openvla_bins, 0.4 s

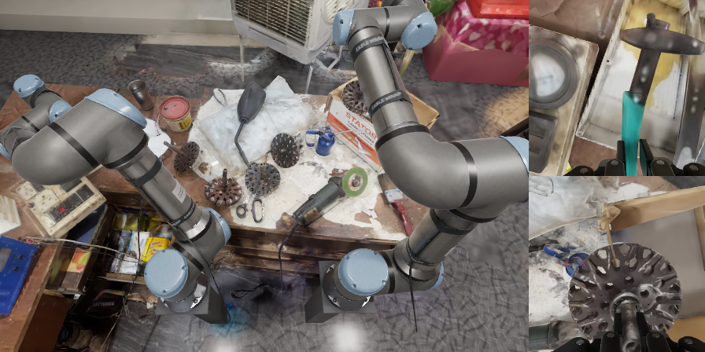R 335 -304 1006, 1 50 86, 90 -39 22, 16. L -690 -113 1190, 1 49 87, 45 -78 44, 16. Camera 1056, -1 -49 -87

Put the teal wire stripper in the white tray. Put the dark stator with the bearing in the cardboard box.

148 109 140 128 128 128 1 128 128 128 128 128 128 0
